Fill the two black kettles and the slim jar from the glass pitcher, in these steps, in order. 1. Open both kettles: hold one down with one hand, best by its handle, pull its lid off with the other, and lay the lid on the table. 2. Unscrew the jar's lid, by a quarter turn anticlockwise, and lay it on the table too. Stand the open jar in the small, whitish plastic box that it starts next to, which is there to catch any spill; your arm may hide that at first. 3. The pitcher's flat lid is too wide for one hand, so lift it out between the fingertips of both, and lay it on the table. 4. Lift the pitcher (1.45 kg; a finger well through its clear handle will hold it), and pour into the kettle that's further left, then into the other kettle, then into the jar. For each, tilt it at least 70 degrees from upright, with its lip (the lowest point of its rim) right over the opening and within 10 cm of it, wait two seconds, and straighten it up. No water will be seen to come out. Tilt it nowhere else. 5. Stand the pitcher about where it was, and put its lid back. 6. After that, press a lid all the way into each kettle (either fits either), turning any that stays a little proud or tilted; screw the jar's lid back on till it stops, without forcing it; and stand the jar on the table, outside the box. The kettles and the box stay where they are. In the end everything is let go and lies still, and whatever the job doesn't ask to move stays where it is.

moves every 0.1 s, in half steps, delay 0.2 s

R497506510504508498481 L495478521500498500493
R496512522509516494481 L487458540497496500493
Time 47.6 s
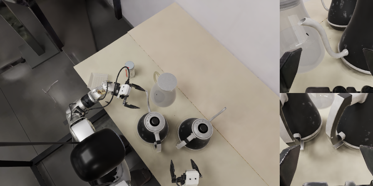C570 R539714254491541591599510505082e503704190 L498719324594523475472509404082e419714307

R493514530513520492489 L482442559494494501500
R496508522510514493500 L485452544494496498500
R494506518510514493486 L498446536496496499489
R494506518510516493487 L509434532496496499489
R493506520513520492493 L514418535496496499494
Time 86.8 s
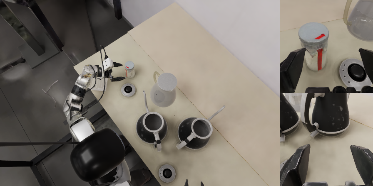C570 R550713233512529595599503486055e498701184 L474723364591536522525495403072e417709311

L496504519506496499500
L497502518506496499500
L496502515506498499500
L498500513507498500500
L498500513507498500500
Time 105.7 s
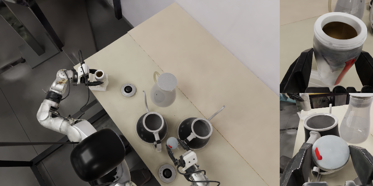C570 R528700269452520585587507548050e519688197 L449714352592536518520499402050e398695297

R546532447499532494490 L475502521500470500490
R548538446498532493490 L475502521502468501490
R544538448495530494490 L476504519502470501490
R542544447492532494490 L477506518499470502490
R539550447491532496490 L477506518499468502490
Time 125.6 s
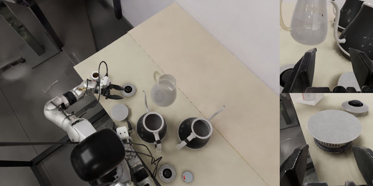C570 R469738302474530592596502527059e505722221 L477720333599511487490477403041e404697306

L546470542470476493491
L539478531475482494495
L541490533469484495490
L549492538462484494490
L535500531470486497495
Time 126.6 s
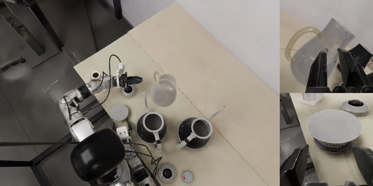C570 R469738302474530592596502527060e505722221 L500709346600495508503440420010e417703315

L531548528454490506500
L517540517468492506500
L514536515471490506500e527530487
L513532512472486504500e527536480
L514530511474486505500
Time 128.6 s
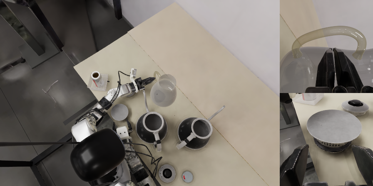C570 R470738302474530592596502527060e505722221 L515723354591505542516404478000e440723304

hold
hold
hold
hold
L518496506494500495500
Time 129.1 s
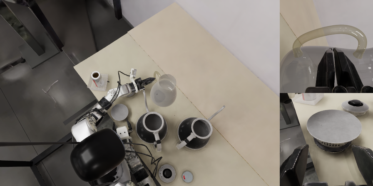C570 R470738302474530592596502527060e505722221 L515724353591506541516404478000e440723304

L533492512486500492500
L543494519482498491500
L543500519480498493500
L541502518486498495500
L535506516491498498500e546488504
L527506510e537492500
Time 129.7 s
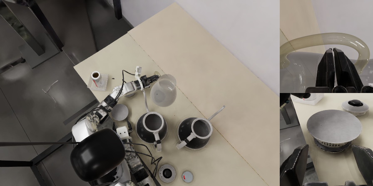C570 R470738302474530592596502527060e505722221 L522722356591505542512402485000e447721306

L520504510
L515500514
L518498509501498498500
L518498509
L519498504
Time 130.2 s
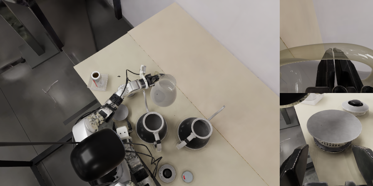C570 R470738302474530592596502527060e505722221 L527723359590506542512401489000e453719308

L514498501500500500514
L510498500500500500509
L507496498501500498506
L507492498
L507492498
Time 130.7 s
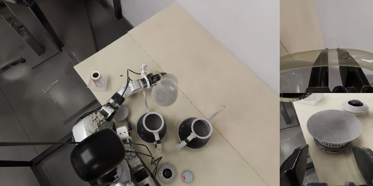C570 R470738302474530592596502527060e505722221 L529723360590507543513401489010e455718308

L507494498
L507496498500502497515
L504500498500502497516
L503500500501500498527
L502500501501500498520
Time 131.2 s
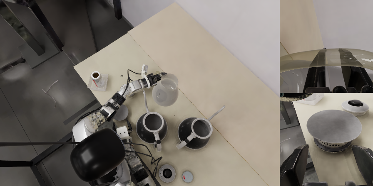C570 R470738302474530592596502527060e505722221 L530724360590506543512401489019e456718308

L502496501501500498510
L502494501500500497508
L500494503500500497508
L500494503500500497508
L500494500500500497508
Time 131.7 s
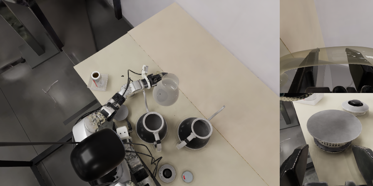C570 R470738302474530592596502527060e505722221 L530725359590507543513402488035e456717308

L499494502500500497508
L500494500500500497508
L500494500500500497508
L500494500500500497508
L500496500500500497508
L500496500500500497508
L500496500501500498508
L500496500501500498508
L500496500501500498508
L500496500501500498508
L500496500501500498508
L500496500500500500508
L502498501500500500483
L502498501500500500483
L502500501502500501489
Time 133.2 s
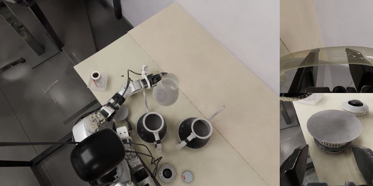C570 R470738302474530592596502527060e505722221 L530724359590506543512401488032e456717308

L499512502
L499512502
L499512502
L502508504
L506504505
L511502506
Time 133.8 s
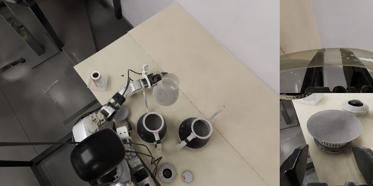C570 R470738302474530592596502527060e505722221 L530723360590504543510401488019e456717309

L512500504
L509504502499500502506
L504508501500500500506
L503510500500500500522
L501510498502500501519
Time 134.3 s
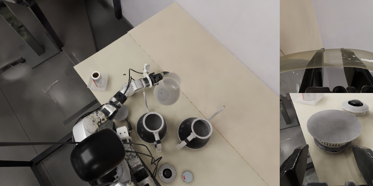C570 R470738302474530592596502527060e505722221 L532723361590506543512401489022e458716310

L501504498501500498510
L502502497501500498509
L501502498500500500509
L502502497500500500509
L502502497500502500509
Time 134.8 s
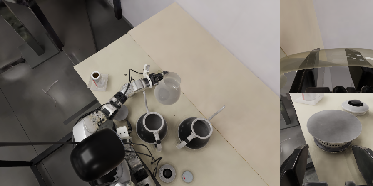C570 R470738302474530592596502527060e505722221 L532725361590506543512401488033e458715310

L501502498500500500509
L502502497500502500509
L501502498500500500509
L500502497500500500509
L500502497500500500509
L500502497500502500509
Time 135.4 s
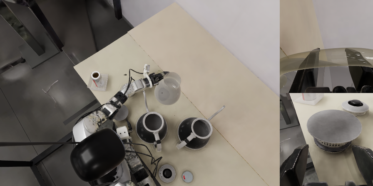C570 R470738302474530592596502527060e505722221 L532725361590506543512402488033e458715310

L501502498499502502509
L502502497499502502509
L501502498499500502509
L506458492497510500509
L511412486496520502509
L521392471497534500509
L527370467503542490509
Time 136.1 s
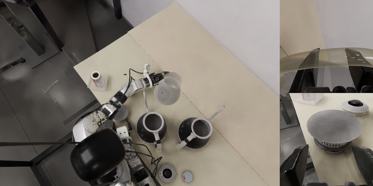C570 R470738302474530592596502527060e505722221 L532724360591511541517402489034e458714311

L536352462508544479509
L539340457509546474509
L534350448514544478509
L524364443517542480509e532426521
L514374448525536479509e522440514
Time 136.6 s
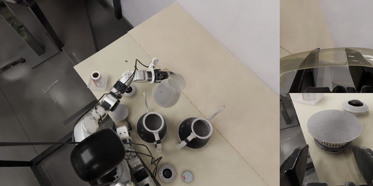C570 R470738302474530592596502527060e505722221 L537712351597522511524404483034e460704318

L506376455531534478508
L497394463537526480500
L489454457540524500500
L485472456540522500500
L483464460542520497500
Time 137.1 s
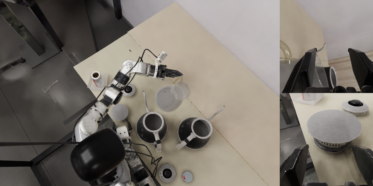C570 R470738302474530592596502527060e505722221 L540689340598513488507409458042e464692321

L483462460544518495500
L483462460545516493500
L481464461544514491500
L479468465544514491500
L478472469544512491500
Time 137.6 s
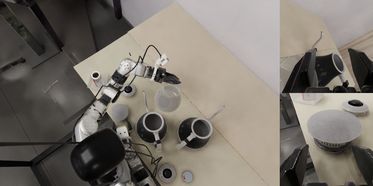C570 R470738302474530592596502527060e505722221 L536683331596517477497427431042e462691323

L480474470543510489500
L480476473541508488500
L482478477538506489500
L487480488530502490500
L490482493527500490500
